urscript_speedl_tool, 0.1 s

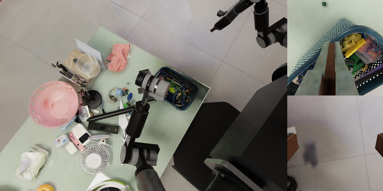R 413 988 688, -22 96 17, 67 2 74, 74. L 41 980 294, 18 98 13, -18 -9 98, 0. Camera 1146, 0 96 27, 100 0 0

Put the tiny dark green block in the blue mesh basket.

speedl(in_tool([0.000, 0.000, 0.000, 0.00, 0.00, 0.00]), a=5) # right
rq_move(0) # right
speedl(in_tool([0.045, -0.030, -0.010, 0.09, 0.13, -0.87]), a=5) # left
rq_move(183) # left
